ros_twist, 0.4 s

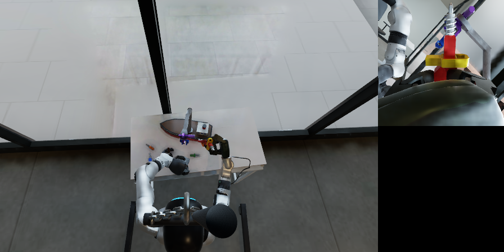R 333 -108 243, 8 97 25, 70 -23 68, 16, tips -28 73 131, -23 91 128, -57 44 58. L 288 4 32, 43 -30 -85, -75 -64 -15, 32, tips 24 57 122, 24 93 126, 50 34 46. Camera 26 -8 1100, 42 -2 -91, -2 -100 1

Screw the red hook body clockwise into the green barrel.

right_twist: {linear: {x: 0.000, y: 0.000, z: 0.000}, angular: {x: 0.00, y: 0.00, z: 0.00}}
right_gripper: {position: 0.000}
right_thumb: {thumb_x: 0.000, thumb_y: 0.000, thumb_z: 0.000}
right_index: {index_x: 0.000, index_y: 0.000, index_z: 0.000}
right_middle: {middle_x: 0.000, middle_y: 0.000, middle_z: 0.000}
left_twist: {linear: {x: 0.005, y: -0.001, z: -0.023}, angular: {x: 0.00, y: 0.00, z: 0.00}}
left_gripper: {position: 0.039}
left_thumb: {thumb_x: 0.000, thumb_y: 0.000, thumb_z: 0.000}
left_index: {index_x: 0.000, index_y: 0.000, index_z: 0.000}
left_middle: {middle_x: 0.000, middle_y: 0.000, middle_z: 0.000}
